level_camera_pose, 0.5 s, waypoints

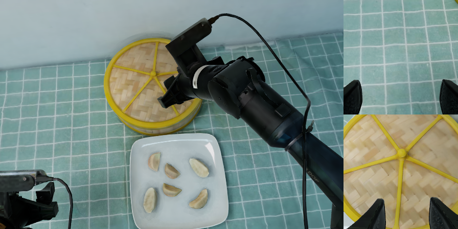R 11 556 293, -36 81 46, 79 0 62, 35. L -273 600 76, -2 79 61, 100 0 3, 64. Camera 773, 0 93 36, 100 0 0
R503639323464581546579500562035 L432650269498579561600500503064

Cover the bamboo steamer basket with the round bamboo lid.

R503640323464581546579500562036
